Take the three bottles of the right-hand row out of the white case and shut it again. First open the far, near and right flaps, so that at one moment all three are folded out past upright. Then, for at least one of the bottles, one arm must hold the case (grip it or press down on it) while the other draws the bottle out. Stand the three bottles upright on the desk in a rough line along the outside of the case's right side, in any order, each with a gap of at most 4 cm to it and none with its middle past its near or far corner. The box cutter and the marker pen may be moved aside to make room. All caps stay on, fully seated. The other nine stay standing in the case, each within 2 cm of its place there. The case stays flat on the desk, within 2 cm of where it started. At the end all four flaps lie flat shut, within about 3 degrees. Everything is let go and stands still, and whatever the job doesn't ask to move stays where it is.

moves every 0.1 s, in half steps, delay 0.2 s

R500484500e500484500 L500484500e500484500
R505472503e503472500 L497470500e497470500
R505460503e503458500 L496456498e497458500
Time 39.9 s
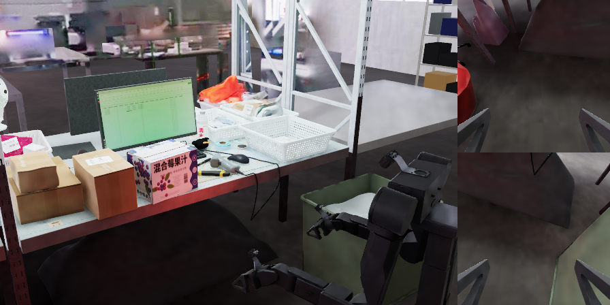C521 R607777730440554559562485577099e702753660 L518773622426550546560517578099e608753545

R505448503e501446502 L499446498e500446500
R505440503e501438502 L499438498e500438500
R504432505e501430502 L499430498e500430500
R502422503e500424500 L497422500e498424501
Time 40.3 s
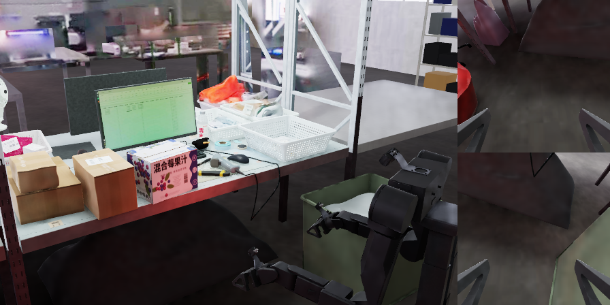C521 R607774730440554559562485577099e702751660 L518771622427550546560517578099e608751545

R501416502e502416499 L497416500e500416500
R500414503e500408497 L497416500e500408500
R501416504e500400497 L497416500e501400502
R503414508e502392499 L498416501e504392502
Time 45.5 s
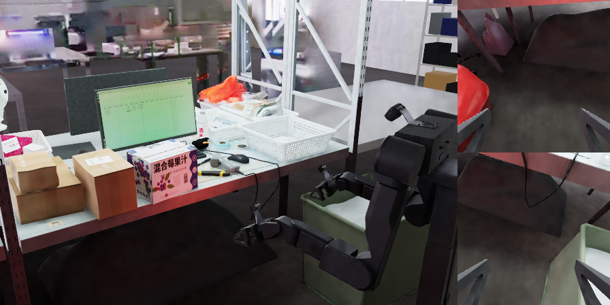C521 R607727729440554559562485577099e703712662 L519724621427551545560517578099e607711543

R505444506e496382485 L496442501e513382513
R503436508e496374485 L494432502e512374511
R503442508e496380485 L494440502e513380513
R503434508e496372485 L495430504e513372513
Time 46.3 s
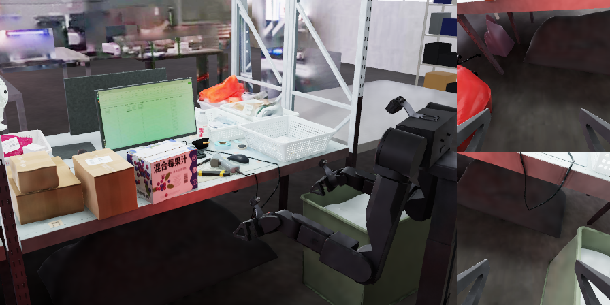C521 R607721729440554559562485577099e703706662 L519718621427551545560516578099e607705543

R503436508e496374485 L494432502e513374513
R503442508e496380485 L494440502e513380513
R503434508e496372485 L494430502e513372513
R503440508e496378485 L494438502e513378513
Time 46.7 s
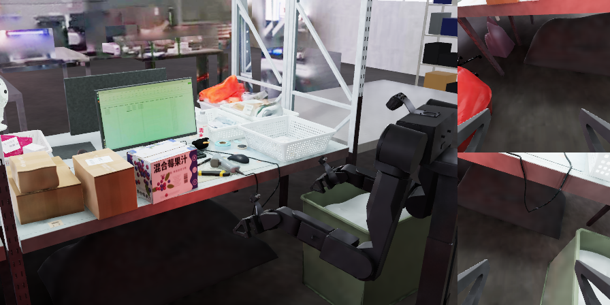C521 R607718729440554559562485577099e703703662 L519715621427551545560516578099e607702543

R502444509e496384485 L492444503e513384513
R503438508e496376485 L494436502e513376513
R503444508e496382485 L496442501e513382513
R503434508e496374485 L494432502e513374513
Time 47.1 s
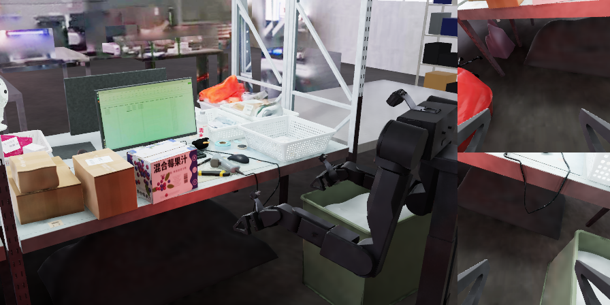C521 R607715729440554559562485577099e703700662 L519712621427550545560516578099e607699543

R503442508e496380485 L494438502e513380513
R503434508e496372485 L494430502e513372513
R503440508e496378485 L494438502e513378513
R502446506e496384485 L494442505e513384513
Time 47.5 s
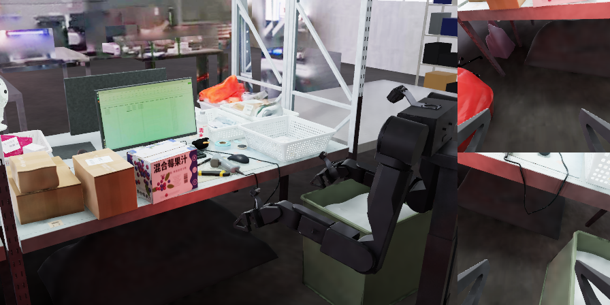C521 R607712729440554559562485577099e703697662 L519709621427551545560516578099e607696543

R503438508e496376485 L494436502e513376513
R505444506e496382485 L494440502e513382513
R503436508e496374485 L494432502e513374513
R503442508e496380485 L494440502e513380513
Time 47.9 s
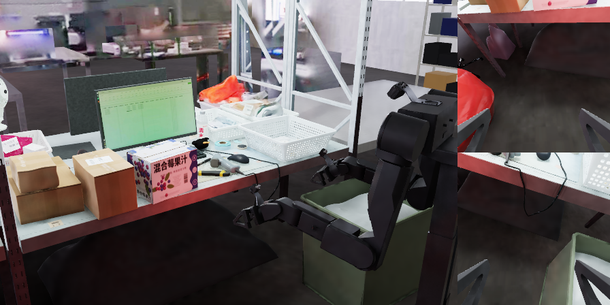C521 R607709729440554559562485577099e703694662 L519706621427551545560516578099e607693543

R503434508e496372485 L494430502e513372513
R503440508e496378485 L494438502e513378513
R502444506e496384485 L494444502e513384513
R503438508e496376485 L494436502e513376513
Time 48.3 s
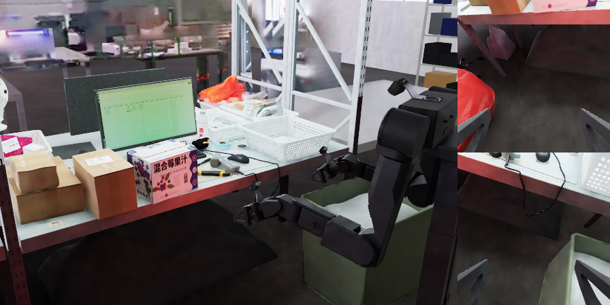C521 R607707729440554559562485577099e703691662 L519703621427551545560516578099e607690543

R503444508e496382485 L494440502e513382513
R503436508e496374485 L494432502e513374513
R503442508e496380485 L494438502e513380513
R503434508e496372485 L494430502e513372513
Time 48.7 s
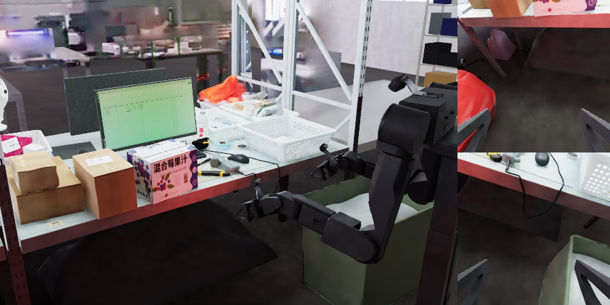C521 R607703729440554559562485577099e703688662 L519700621427551545560516578099e607687543

R503440508e496378485 L494438502e513378513
R502444506e496384485 L492442503e513384513
R503450508e496388485 L494448502e513388513
R503456508e496394485 L494452502e513394513
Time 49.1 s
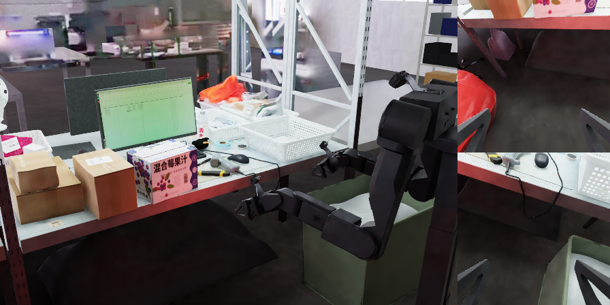C521 R607700729440554559562485577099e703685662 L519697621427551545560516578099e607684543

R505462506e494400487 L496460501e513400513
R505468503e494406487 L496462498e512406511
R504468502e494412487 L497462500e510412510
R504468502e494418487 L497462500e510418510
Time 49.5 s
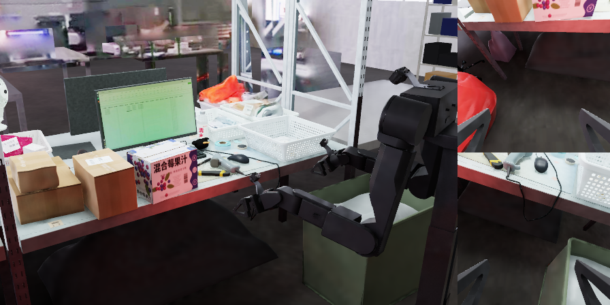C521 R607698729439553559562485577099e703682662 L518695621427550546560517578099e607681543

R502468503e496422488 L497464500e510424510
R502468503e496428488 L498464501e510430510
R500468500e496434488 L500466500e509436508
R498466497e494440489 L500466500e508440507
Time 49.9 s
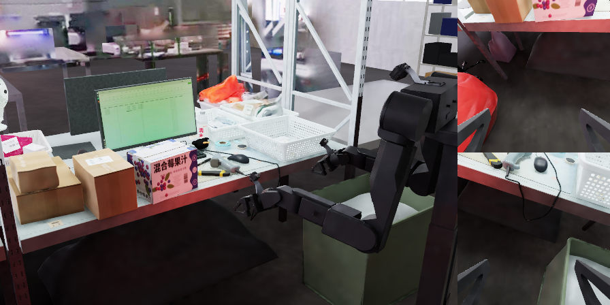C521 R607698730440554559562484577099e703679661 L518695621427550545560517578099e607678543

R498466497e495446491 L500466500e507446505
R499466498e498452494 L500468500e505450503
R502468499e500456497 L503468500e503456500
R502468499e500462497 L502468499e502462499
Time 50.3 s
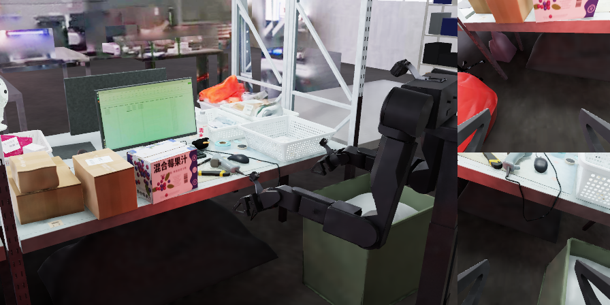C521 R607698730440554559562485577099e702676661 L518694621426550545560517578099e608676544

R499472498e500468497 L503472500e503468500
R502480499e500474497 L503478500e503474500
R502486499e500480497 L502484499e502480499
R502490499 L502490499
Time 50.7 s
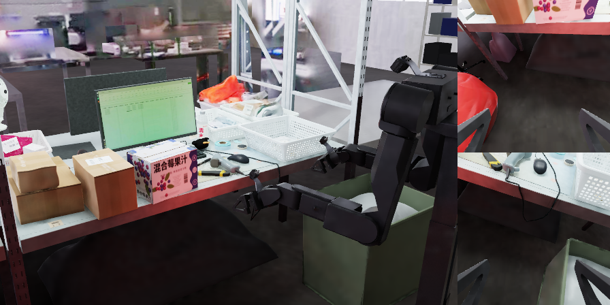C521 R607695730440554559562485577099e702673661 L518692622427550545560517578099e608673544

R499496498 L500496500
hold
hold
R499496498
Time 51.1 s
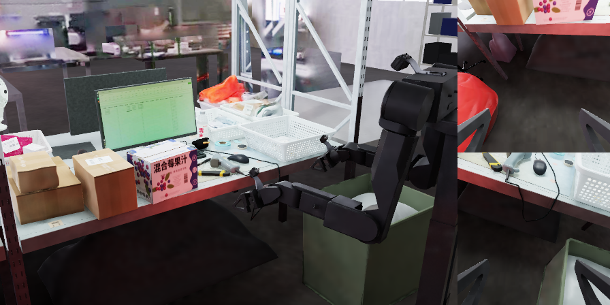C521 R607694730440554559562485577099e702672661 L518691621427551545560517578099e608671544

hold
R498484488498490497466 L523478497496508495461
R500472477494482489466 L545460495491516489461
R499452480495480491479 L552436494492520493476
R504442489499480493500 L554440488491520495500
R499444486499478493500 L561444493491522492500
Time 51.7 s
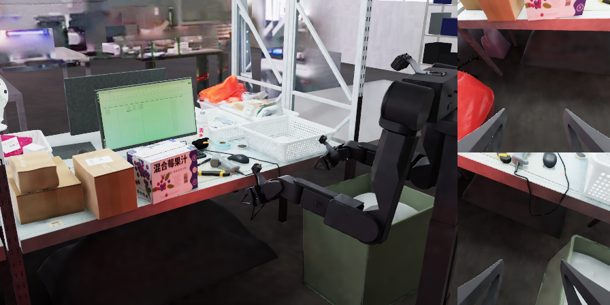C521 R607694726439561552555486582064e703671661 L523687622433557548566515574060e608671543

R496446483499478493500 L560446495491522492500
R496442485499478493500 L557444495491522492500
R496438485497478492500 L559444494490522490500
R494440487499478493500 L557444495491520492500
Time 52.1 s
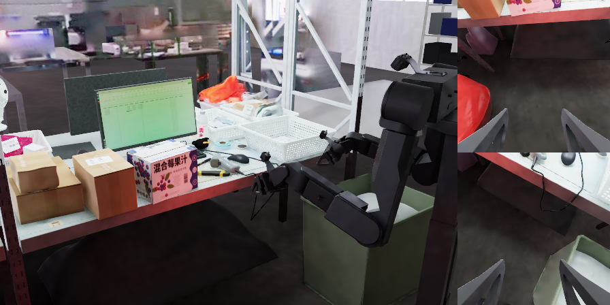C521 R608688721438568539542486590063e706669667 L533677620446566552576514563059e606669537

R494442487499478493500 L556442499492520493500
R495446481497476492500 L556440499491522492500
R496446485499478493500 L551436500492522493500
R496446485498478491500 L547432501493522498500e437464476
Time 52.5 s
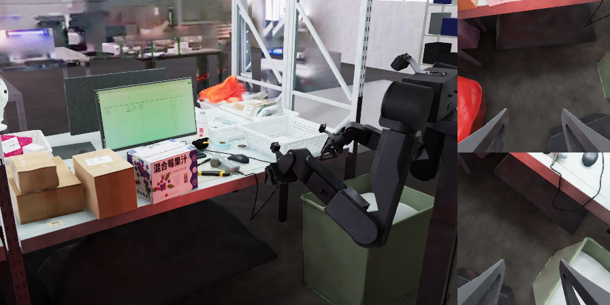C521 R607680716439575526527489596063e706666674 L545669618461576552585509551059e602667533

R495446481497478492500 L552436502492522493500e414444459
R498448484499478493500 L552440494489524496500
R499450483498478491500e505456567 L550440499492524496500
R500456487498480491500e510448574 L549450497490522497500e381384457
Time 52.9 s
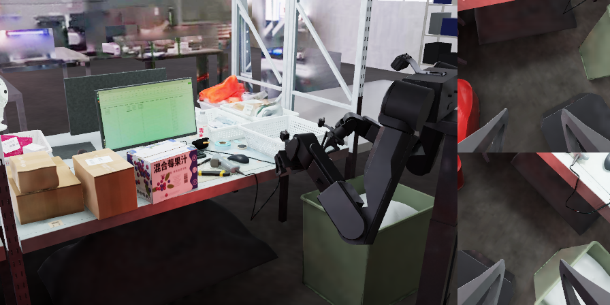C521 R607673711442581512511493599063e705663681 L556658617475582552592503539059e590659528

R503460495504482492500 L540458496490520500500e405396474
R501468492501486494500 L536466494492518499500
R497476487500490497500e509458547 L526478497494512499500
R498472491500490497500e515446557 L516490500e468456495
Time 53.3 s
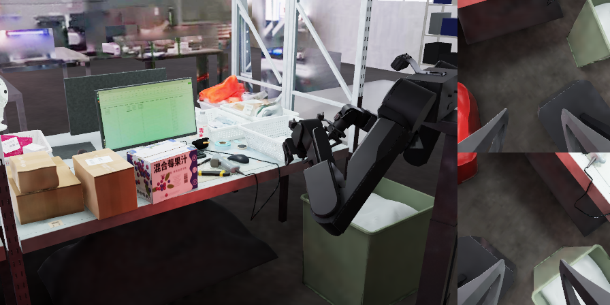C521 R607667708446584503499496600063e705656691 L563649616485586549596501528059e570641521

R510472497504486492500 L507496499e470452491
R502472493502488496500 L501498494
R499476486498488497500e505456542 L506498501
R501478489498490497500e510444548 L508498501e479462493
